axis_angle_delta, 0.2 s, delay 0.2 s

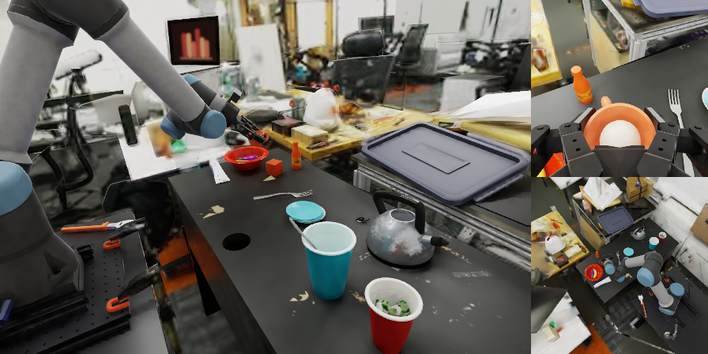R 644 210 160, 66 -37 -65, -47 -88 2, 54. Camera 206 -642 462, 42 80 -43, 87 -49 -9

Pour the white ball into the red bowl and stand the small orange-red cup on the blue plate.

position: 1.8 2.5 -2.4; rotation: -0.39 0.60 0.70 22.6; gripper: 5.4
